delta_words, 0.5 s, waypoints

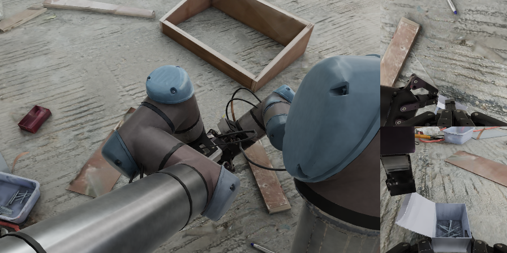R 27 741 442, -70 67 -23, -31 0 95, 47. L 24 653 389, 20 98 6, -77 19 -61, 0. Camera 759, 0 78 62, 100 0 0

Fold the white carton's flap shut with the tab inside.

R right 0 L right 7 down 19 near 25
